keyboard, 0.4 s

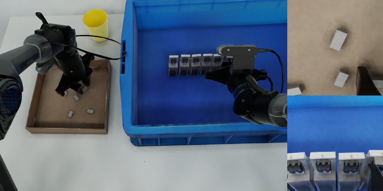R 193 631 409, 5 54 84, 100 0 -5, 15. L -228 699 387, -1 100 -3, 52 3 85, 27. Camera 715, -6 89 45, 100 6 0

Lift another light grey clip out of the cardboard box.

R> z13 L> a2
